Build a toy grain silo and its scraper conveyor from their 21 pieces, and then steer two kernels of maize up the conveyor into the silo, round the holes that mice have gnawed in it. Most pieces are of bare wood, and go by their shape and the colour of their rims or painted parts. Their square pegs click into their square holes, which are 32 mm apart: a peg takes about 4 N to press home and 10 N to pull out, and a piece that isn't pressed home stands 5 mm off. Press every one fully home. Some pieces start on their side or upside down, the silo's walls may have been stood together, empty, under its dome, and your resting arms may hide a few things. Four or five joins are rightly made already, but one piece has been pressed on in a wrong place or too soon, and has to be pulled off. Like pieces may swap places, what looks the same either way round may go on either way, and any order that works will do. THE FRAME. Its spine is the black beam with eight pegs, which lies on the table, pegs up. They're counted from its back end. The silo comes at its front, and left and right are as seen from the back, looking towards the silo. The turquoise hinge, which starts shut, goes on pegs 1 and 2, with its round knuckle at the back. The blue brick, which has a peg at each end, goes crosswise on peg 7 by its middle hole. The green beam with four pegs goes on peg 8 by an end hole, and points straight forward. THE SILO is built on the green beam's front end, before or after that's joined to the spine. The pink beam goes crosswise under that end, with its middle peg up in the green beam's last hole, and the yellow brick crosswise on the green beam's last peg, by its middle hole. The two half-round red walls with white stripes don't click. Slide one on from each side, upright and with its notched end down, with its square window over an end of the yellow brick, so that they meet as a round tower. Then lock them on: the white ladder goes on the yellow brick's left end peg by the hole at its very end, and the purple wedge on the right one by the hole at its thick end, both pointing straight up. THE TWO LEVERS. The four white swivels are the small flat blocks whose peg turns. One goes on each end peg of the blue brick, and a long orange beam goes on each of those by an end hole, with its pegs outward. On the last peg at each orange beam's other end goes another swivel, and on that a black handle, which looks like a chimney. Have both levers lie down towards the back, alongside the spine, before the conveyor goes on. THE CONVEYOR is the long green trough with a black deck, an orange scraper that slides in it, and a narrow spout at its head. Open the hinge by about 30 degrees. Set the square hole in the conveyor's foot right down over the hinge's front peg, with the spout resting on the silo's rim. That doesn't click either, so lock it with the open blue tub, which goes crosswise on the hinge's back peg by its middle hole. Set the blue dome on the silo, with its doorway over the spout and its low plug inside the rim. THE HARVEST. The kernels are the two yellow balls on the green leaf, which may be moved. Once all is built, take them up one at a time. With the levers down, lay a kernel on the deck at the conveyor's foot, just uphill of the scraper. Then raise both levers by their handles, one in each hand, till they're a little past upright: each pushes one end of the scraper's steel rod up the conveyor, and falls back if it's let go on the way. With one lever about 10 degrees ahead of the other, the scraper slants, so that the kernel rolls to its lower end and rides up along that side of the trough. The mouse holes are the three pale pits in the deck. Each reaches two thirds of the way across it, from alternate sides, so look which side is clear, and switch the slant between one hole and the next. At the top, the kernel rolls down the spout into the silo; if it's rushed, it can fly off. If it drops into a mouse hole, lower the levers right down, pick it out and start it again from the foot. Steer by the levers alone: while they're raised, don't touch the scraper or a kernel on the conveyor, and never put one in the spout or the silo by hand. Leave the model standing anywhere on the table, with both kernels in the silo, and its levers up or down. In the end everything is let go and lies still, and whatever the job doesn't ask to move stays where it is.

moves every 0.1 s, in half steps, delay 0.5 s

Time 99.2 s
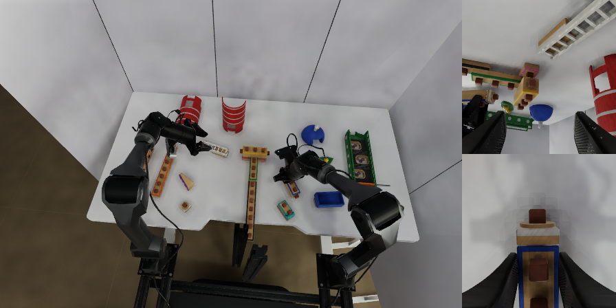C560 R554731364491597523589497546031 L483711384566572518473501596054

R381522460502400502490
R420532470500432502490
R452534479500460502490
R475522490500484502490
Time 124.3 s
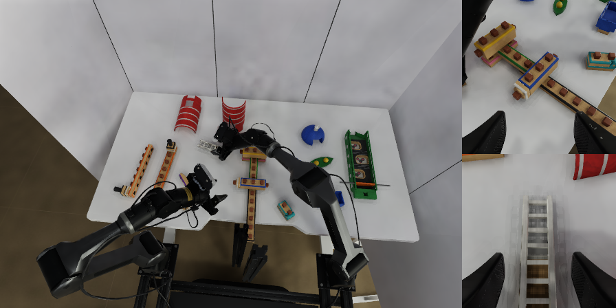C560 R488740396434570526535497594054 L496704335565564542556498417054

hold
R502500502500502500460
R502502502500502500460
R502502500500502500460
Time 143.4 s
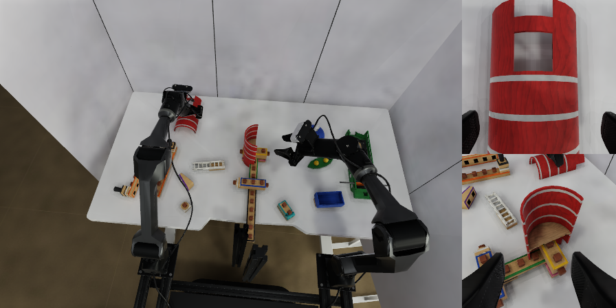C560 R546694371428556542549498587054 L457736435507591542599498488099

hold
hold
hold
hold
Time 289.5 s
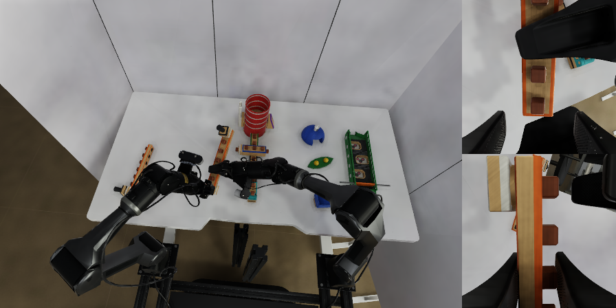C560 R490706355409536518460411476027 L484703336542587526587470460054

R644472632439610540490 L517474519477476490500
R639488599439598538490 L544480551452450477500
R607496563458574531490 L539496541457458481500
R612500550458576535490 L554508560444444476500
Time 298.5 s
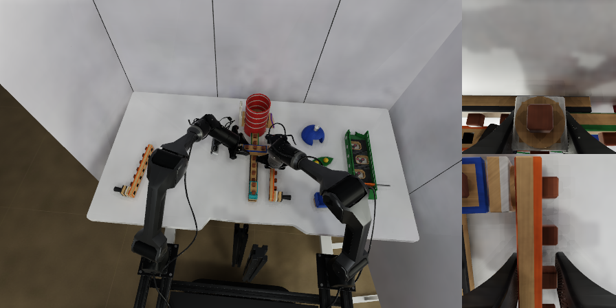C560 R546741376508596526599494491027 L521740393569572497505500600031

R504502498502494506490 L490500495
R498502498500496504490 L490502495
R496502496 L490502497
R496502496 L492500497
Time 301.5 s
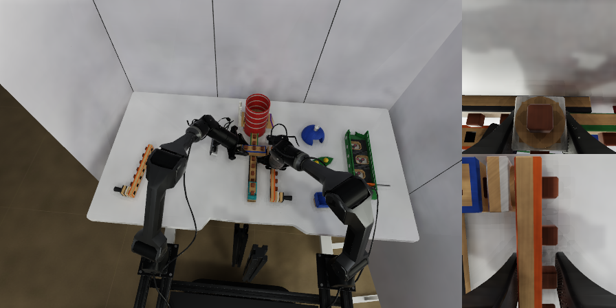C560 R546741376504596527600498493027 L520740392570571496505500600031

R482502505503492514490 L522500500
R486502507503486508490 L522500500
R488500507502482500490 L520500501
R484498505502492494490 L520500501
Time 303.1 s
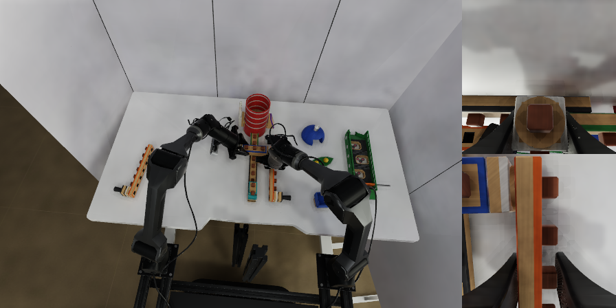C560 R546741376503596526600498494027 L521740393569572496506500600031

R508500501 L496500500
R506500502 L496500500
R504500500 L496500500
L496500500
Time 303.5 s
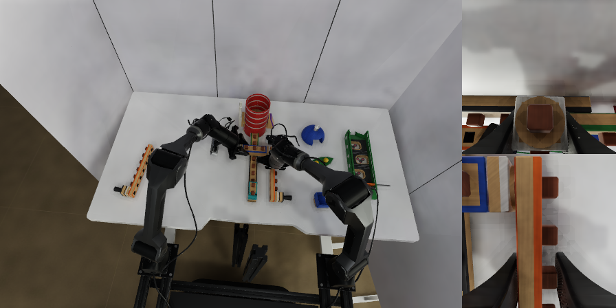C560 R546741376502596527600499495027 L521740392570572496506500600031

L496500500
L496500500
L496500500
hold
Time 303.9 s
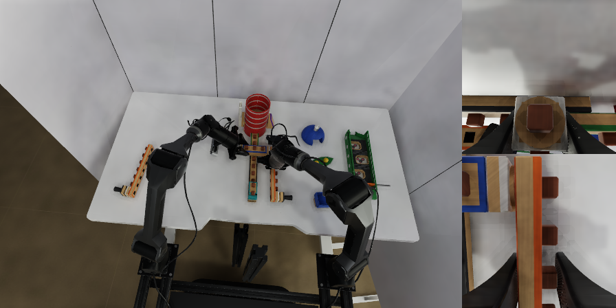C560 R546741376502596527600499496027 L521740392570571496506500600031

R502504500506502500490
R500506502514500499490
R498506502512500499525 L496500502500498500525
R500504502508500499525 L498500500500498500525
R500500502504500500520 L498500502500498500521
R496496504 L498494506
R494492506 L501494508
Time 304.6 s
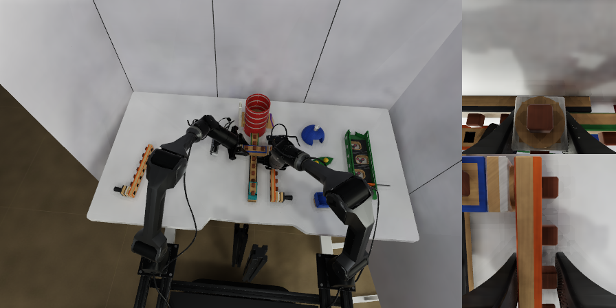C560 R546742376501596529600500496027 L521740392570571496506499600031

R495492508 L501494508
R496492506 L501494508
R496494504 L501494508
R498496502 L501496508
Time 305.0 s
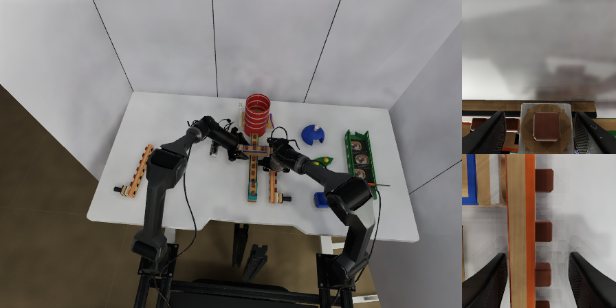C560 R547743375503595530600499496050 L520741391570571495506500600054

R498480494 L486484507
R497464488 L472472506
R499450480 L460460503
R500444476 L452458499
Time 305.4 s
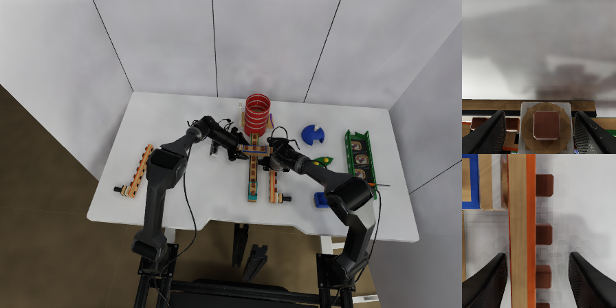C560 R547742376502595532600499496050 L520741391570571496506500600054

R501460480 L442466498504508506500
R499478486 L434474499511512509500
R497494490 L394482509533526518500
R497500492 L361486518552538526500
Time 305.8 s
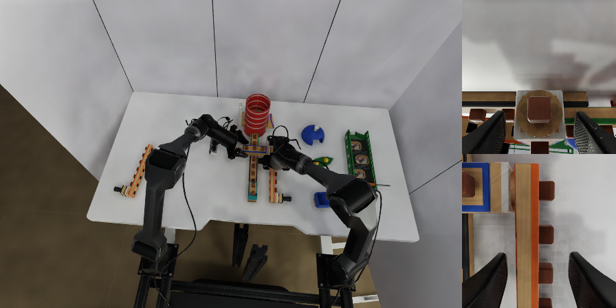C560 R546738376501594534600500496050 L518736393571570498504498600054

R498500494 L331496516567552537500
R498500496 L314504513571558545500
L311510499570568553500
L313512493568572559500
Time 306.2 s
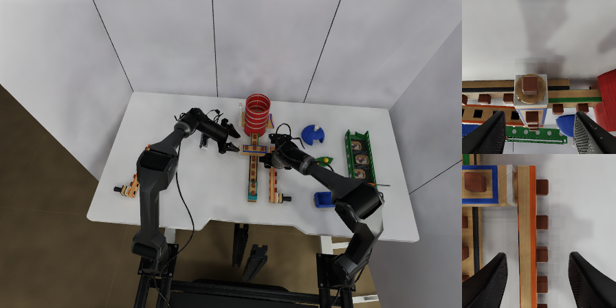C560 R547733374502594534600500495050 L508729395569572501507491599054

L314512483563578564500
L314512477557580568500
L315514465547586571500
L316516455541588573500
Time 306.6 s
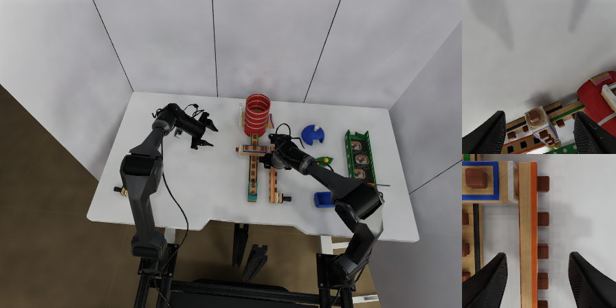C560 R546732373502594533600500496050 L479727399556582513539460583054

L322522446529590574500
L329528440523592577500
L370540453512574561500
L410550468505556546500
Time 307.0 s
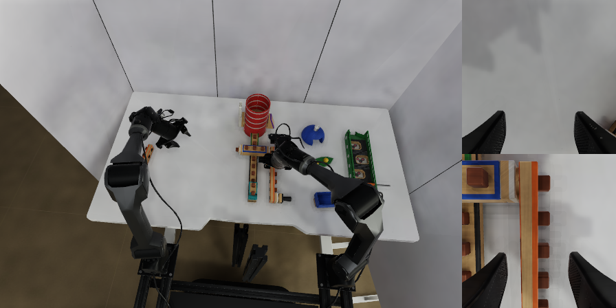C560 R546732373502594533600500496050 L450727395535591523580458542054

L453538485502530526500
L479526493499516512500
L490518497498506506500
L494514496
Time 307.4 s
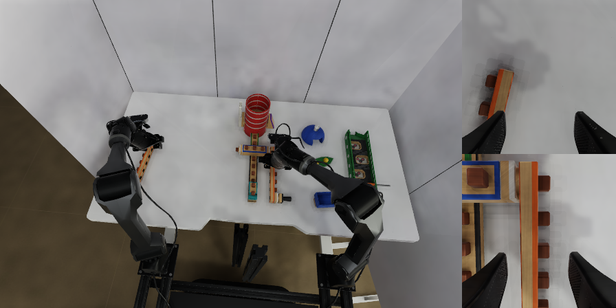C560 R546732373502594533600500496050 L423730386512596527599489494054

L496514496
L496514494
L496514496
L498510498
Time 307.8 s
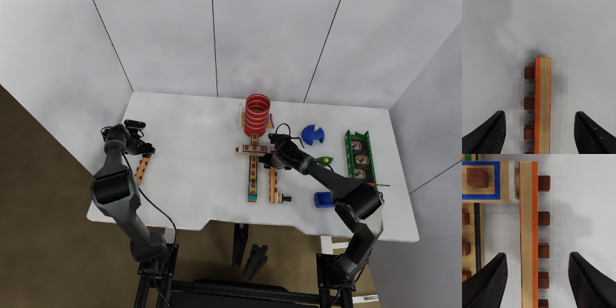C560 R546732373502594533600500496050 L418733385507596527598498482054

L500508498
L500504498
hold
hold
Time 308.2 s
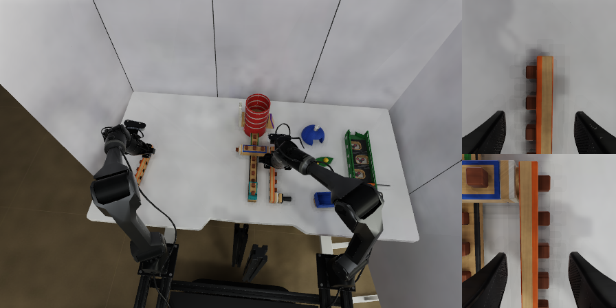C560 R546733373502595533600500496050 L418734385506596527598500481054

hold
R500482496494514506505 L500516506
R500466494491528513505 L501532510
R498466500480560529500 L501542514
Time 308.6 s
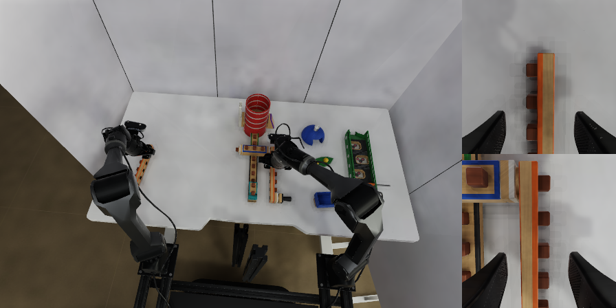C560 R546733373502595533600500496050 L418735385505596526598500481054

R497474510471588542500 L503544514
R496486524462606553500 L507536514
R492498533456612555500 L509528511
R489502539452614557500 L509514509
R485500545450614558500 L509506507
R484498553446610560500 L508500505
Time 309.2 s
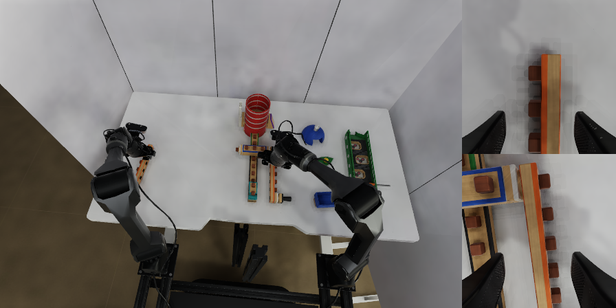C560 R544727374497597525595510472054 L417741386505597526598500481054

R484496557446606560500 L508498503
R483504549453584549500 L508498503500498498460
R481510539464562537500 L508498503500498498460
R488508523477536522500 L506498504500498498460
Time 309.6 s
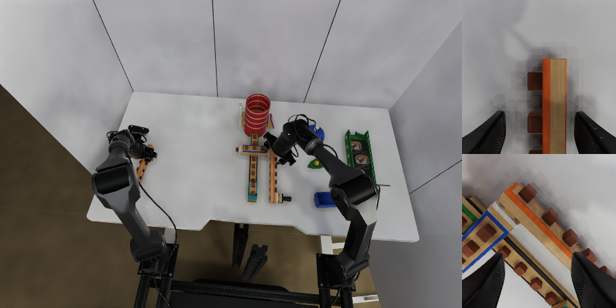C560 R543727382477597510554521418054 L417744387504597526598501480054

R493502509489518511500 L502498502500498498474
R498498504496508504500 L502498502500498498474
R500496502 L502498502500498498474
R502496502
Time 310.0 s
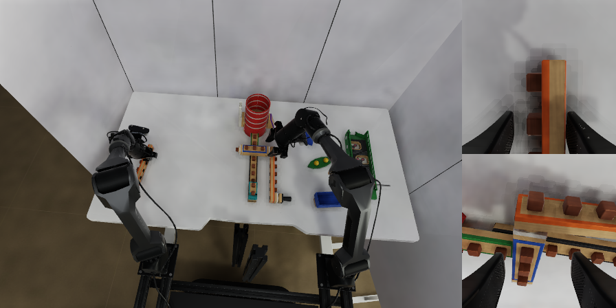C560 R541728391454589503502505400054 L417744387504597526598501480027

R502496502
R502496502 L502480500
L500460498
L538440501
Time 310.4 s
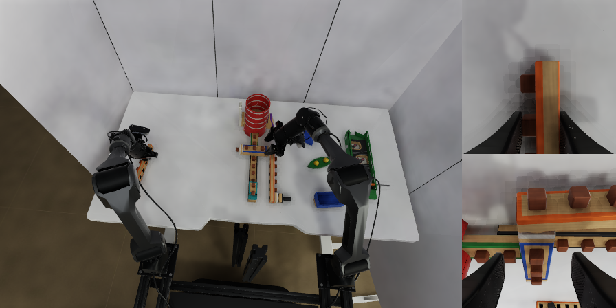C560 R540729392451587502497501400054 L418744387505597526598501480027

L572422503498500500490
L618434500496498502490
L642452494494494502490
L655474485494492504490
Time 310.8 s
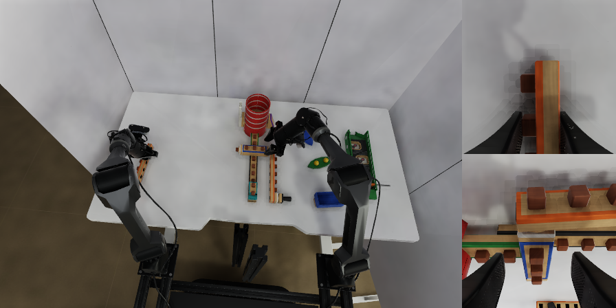C560 R539729392451587502496500400054 L418743388505596526598499482027

L657484481498490504490
L655490477502490506490
L653494473504490504490
L653504477508490503490
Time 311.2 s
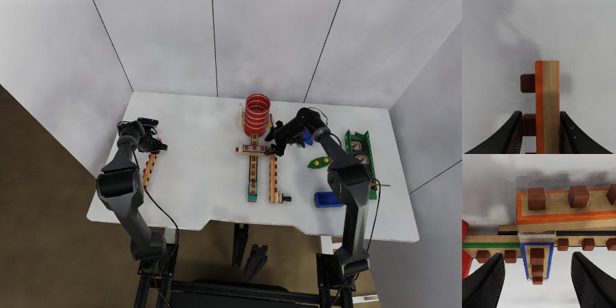C560 R540729392451587502495500400054 L439734388507597522599497484027

L653514483510490501490
L647526508510492501490
L642534530510496499490
L613524532510498499490
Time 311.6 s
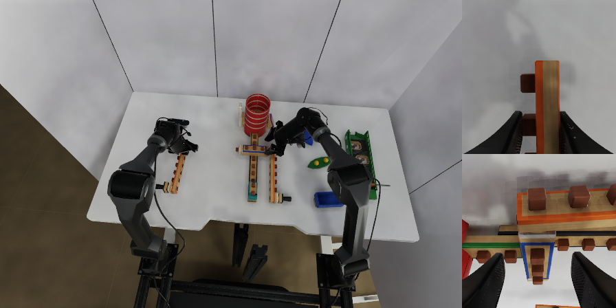C560 R540729392451587502495500400054 L464734385505598521599498489027

L586514524508500501490
L553500516508502501490
L533494512506502504490
L511492507504502504490
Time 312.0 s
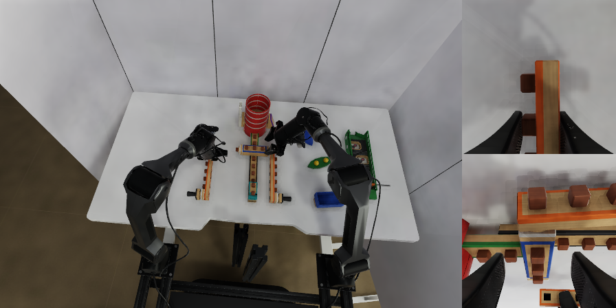C560 R540729392451587502495500400054 L489738383503597523600499494027

L498494506
L492494507502504504490
L492494507502504504490
L492494507504504504490
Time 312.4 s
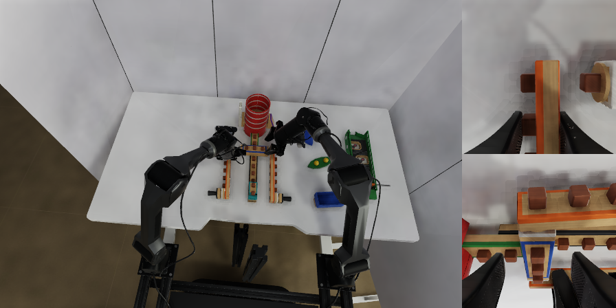C560 R540729392451587503495500400054 L503741385504597526600497495027

L492494507
L494496506
L494496502
L496498502
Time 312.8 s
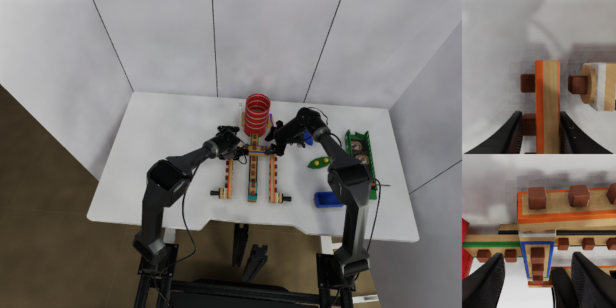C560 R540729392451587503495500400054 L503741385504597526600497495027

L498498500
hold
hold
hold
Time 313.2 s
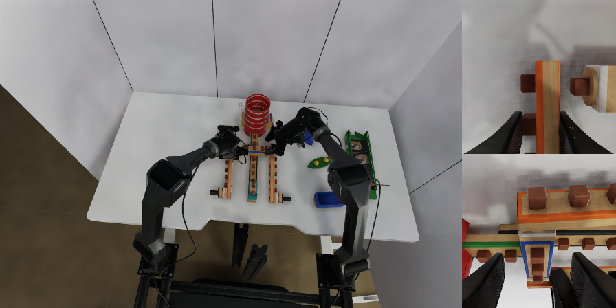C560 R540729392451587503495500400054 L502741386503596527600499494027

R492516501
R484530503
R478540502
R476548504
R476548500
R478542500
R484528499
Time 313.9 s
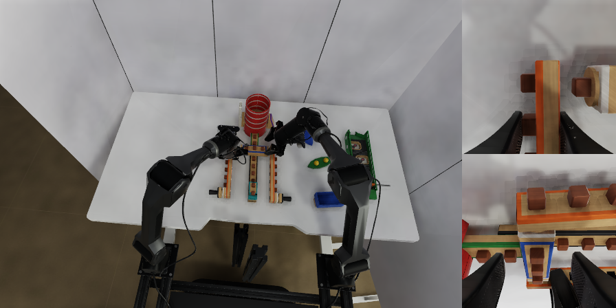C560 R540730392451587503495500400054 L502741386502596527600499494027

R488520499
R492514499
R492514499
R492514499498498500460
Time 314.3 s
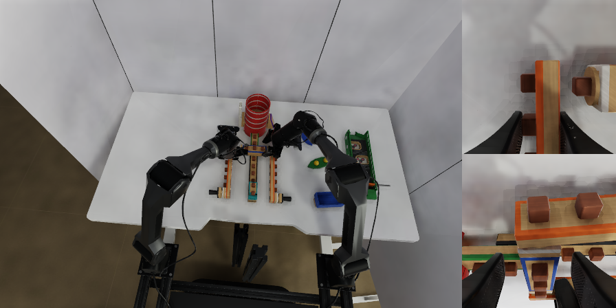C560 R537735393451587503494500400054 L502741386502596527600499494026

R492514499498498500460
R494510498498498500460
R496506500500498500469
R496506500500498500469
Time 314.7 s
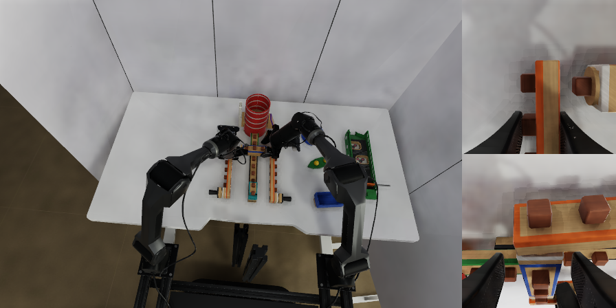C560 R537736393451587503493500400054 L502741386502596527600499494026

R496506500500498500469
R496506498
R496506498
R498504498
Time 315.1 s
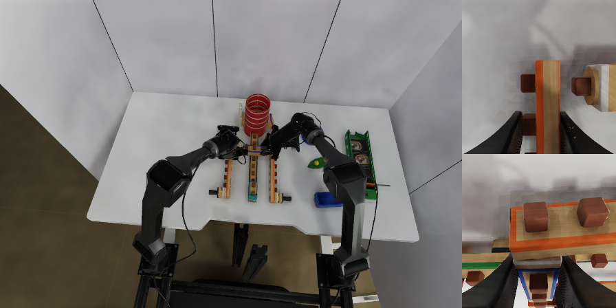C560 R536737393451587503494499400031 L502741386502596527600499494026

R498504498
R498504500
R498504498
R498504498
R498504498
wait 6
L506498498
L512498495
L516498495
L518498495
L516498497
L516500499
L512502499
L508504499
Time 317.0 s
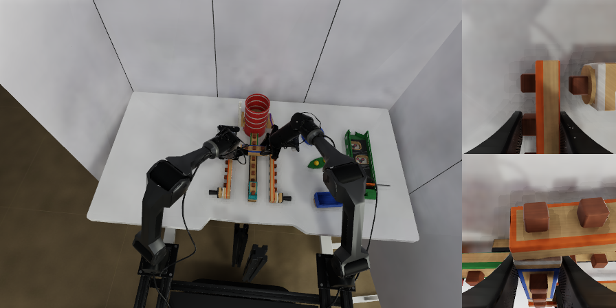C560 R536737393450587503494500400031 L503740385503596527600499493026

L506506500
L506506500
L506506500
L506506500
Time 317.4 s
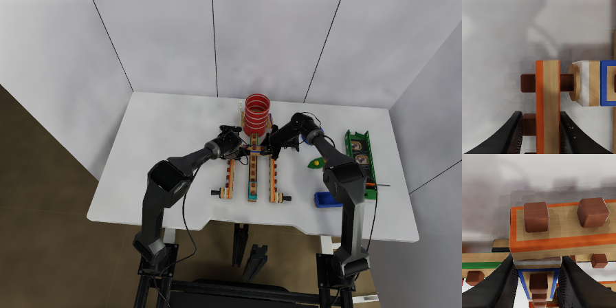C560 R536737393450587503494500400031 L505739385503596527600499493026

L506506500
L506506500
L506504500
L506502500
L504502500
L504500500
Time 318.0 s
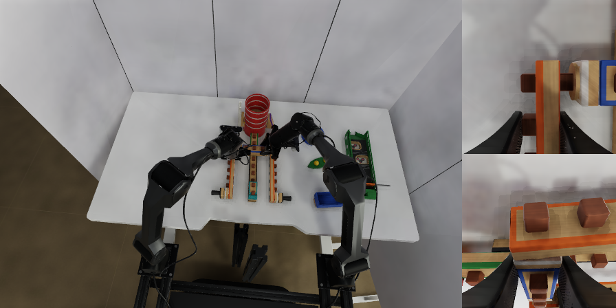C560 R536737393450587503494500400031 L505740385502596527600499494026

L504500500
L504500500
L504500500
L504500500
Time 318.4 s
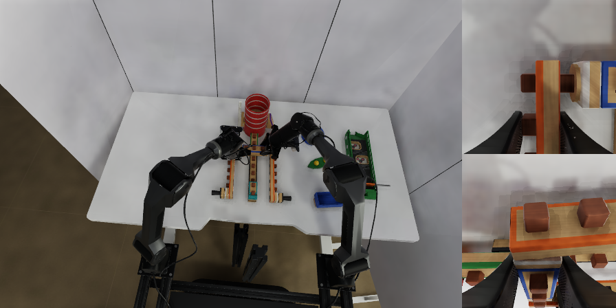C560 R536737393450587503495500400031 L505740385502596527600500494026

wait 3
L496496502
L494496502
L494496502
L502498502
L510498499
R494502500 L516498499
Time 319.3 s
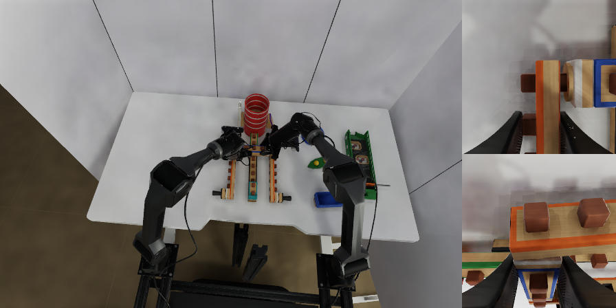C560 R536737393450587503495500400031 L506741385502596527600500493026

R488502501 L524498498
R484502499 L530498498
R478502500 L534498498500504498490
R480502499 L532498498500506494490
R482502499 L526498496501506492490
R482502497 L528498498502502494490
R482502497 L528498498502498496490
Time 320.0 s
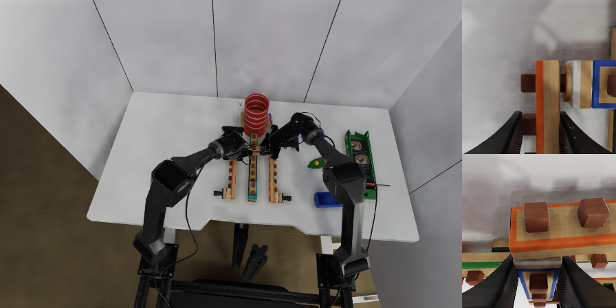C560 R536737393450587502495500400031 L506741385501597526600501496026

R482502497 L526498498502502500490
R484502497 L526498496504506502490
R484502497 L526498498504512498490
R482502497 L526500498503514492490
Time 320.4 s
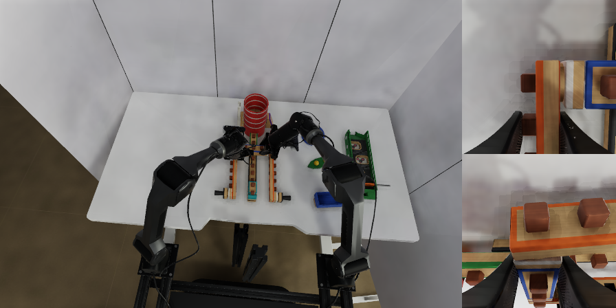C560 R536737393451587502495500400031 L507741385500597525600502496026

R482502497 L526500498503510492490
R482502497 L528500498503506492490
R488502497 L518500499504506494490
R494502496 L510500497504506494490
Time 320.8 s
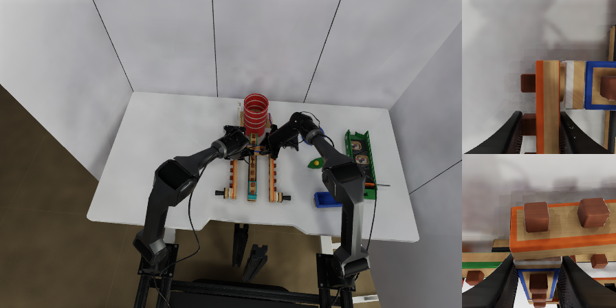C560 R536737393451587502495500400031 L507740385497597525600504497026

R500502496 L502500498504506494490
R506504496 L494500498502506494490
R504504496 L494500498502504496490
R504504496 L496500498
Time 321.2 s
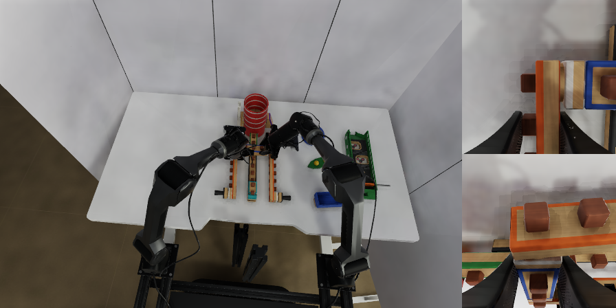C560 R536737393451587502495500400031 L507741385498597525600503496026

R504504496 L496500498
R504502498 L496500498
R504504496 L496500498
R504504496 L496500498
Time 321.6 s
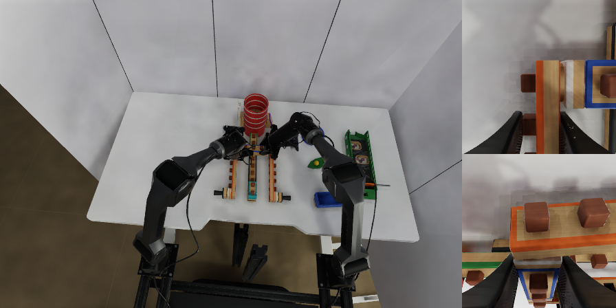C560 R536737393450587503495500400031 L507741385501596526600500494026

R504504496 L496498498
R504502496 L496498498
R504504496 L496500498
R504504498
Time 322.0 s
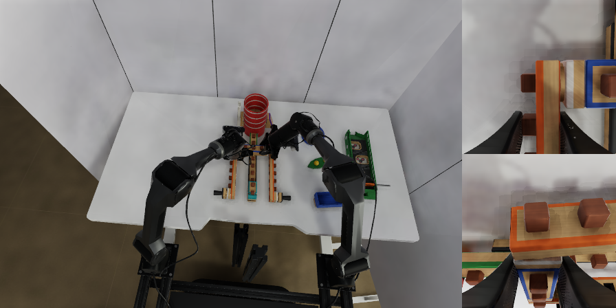C560 R536737393450587503495500400031 L507741385502596527600500494026

R504502496
R504502498
R504504496
R504504496 L498500500506500502490
